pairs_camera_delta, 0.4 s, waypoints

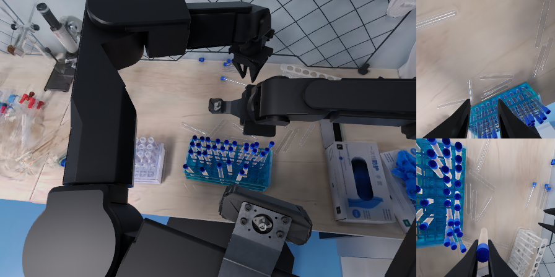R 94 -49 565, -13 8 99, 7 -99 9, 11. L 119 -182 696, 8 59 80, 78 46 -42, 31. Base. Camera 722, -4 -42 -91

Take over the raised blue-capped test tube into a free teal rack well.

R: position x=+19 y=+74 z=-34 rotation rx=-12.4 ry=-11.3 rz=+8.1 grip=-11 | L: position x=-40 y=-15 z=-5 rotation rx=+5.6 ry=+3.2 rz=-3.1 grip=+1 | base forward=+0 left=+0 turn_left=+0.0
